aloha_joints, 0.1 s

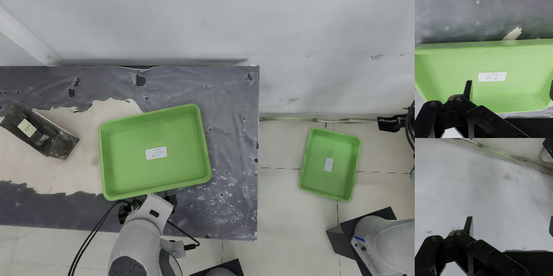R joints -5 -62 -8 -161 -4 126 -8, 343 -368 123, 44 0 -90, 3 100 1, 88. L joints 2 -64 8 -159 4 125 13, 347 361 148, 49 1 -87, 13 99 8, 88. Camera 210 134 999, 28 2 -96, -32 -94 -12
[0.029, -1.109, 0.142, -2.783, 0.070, 2.185, 0.230, 1.00, -0.088, -1.084, -0.131, -2.811, -0.064, 2.192, -0.137, 1.00]

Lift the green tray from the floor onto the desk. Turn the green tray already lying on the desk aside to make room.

[0.011, -1.091, 0.163, -2.751, 0.090, 2.136, 0.429, 1.00, -0.088, -1.084, -0.131, -2.811, -0.064, 2.192, -0.137, 1.00]
